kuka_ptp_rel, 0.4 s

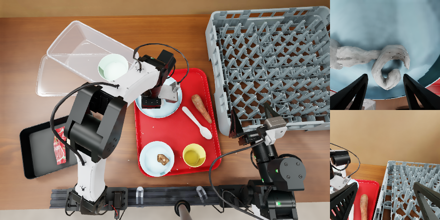R joints 0 0 2 -1 -10 -1, 240 -218 222, 98 18 1, 18 -98 2, 94. L joints -29 124 87 -56 -8 59, 348 81 30, 2 14 -99, -100 -3 -2, 60. Camera 65 29 789, 30 -1 -95, -2 -100 0

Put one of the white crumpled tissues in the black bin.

L: PTP_REL {A1 0.22, A2 0.57, A3 -0.46, A4 0.24, A5 0.14, A6 -0.16}
L: GRIP(54.8)
